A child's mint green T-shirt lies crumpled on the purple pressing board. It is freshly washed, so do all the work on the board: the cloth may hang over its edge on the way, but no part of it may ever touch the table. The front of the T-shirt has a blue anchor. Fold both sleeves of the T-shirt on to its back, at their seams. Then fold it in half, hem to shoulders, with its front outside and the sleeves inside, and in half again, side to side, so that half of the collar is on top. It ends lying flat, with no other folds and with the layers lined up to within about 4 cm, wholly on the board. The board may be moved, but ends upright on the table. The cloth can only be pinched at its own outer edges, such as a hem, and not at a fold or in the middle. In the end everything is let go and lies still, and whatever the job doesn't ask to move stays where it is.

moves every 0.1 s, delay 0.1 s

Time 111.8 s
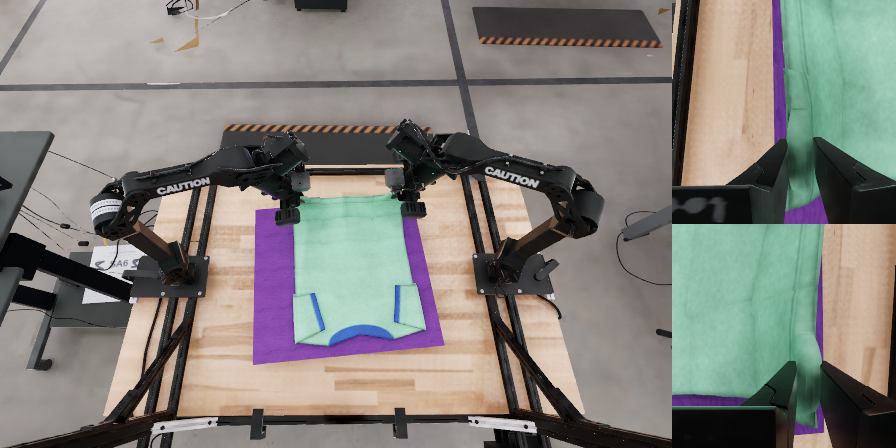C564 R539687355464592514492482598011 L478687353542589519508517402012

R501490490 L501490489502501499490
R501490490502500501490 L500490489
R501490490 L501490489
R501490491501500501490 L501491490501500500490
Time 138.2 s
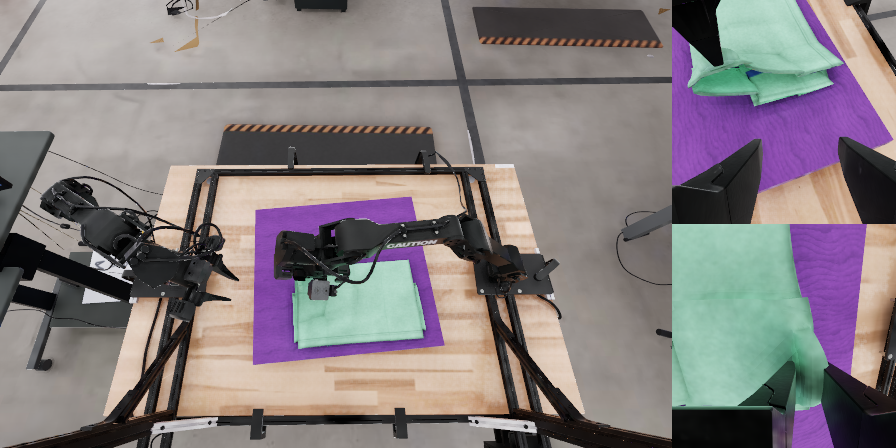C564 R478690301453588497412453494012 L443673289569570482475500403039

R508488501
R509486500
R509486501500500500490
R510486501
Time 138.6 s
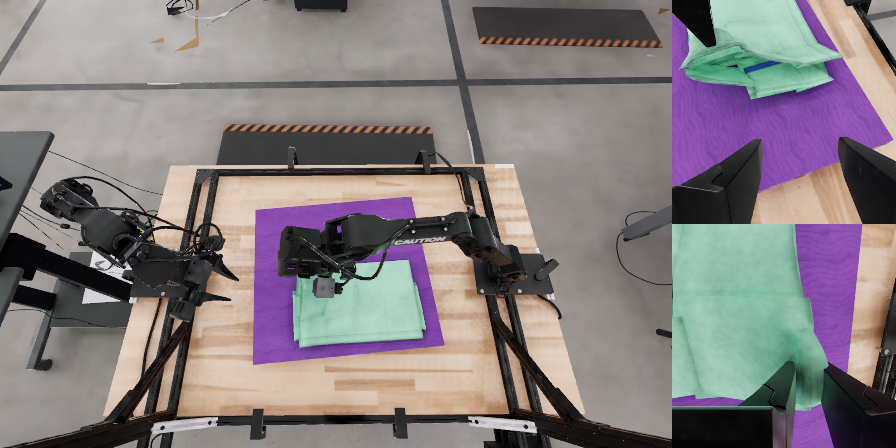C564 R481686301453588497412453494012 L443673289569570482475500403039

R510486501
R510486501500499500490
R507488501
R508490502
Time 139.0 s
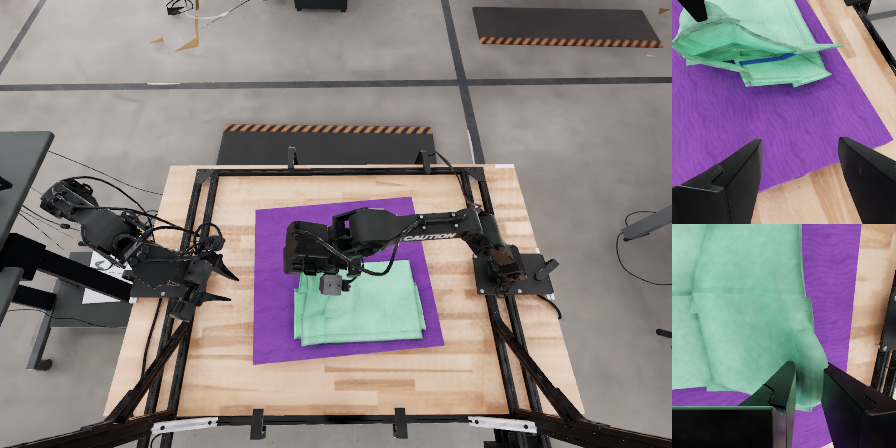C564 R485682301454589497412454493012 L443673289569570482475500403039

R510490501
R513490502
R513490501
R512489502
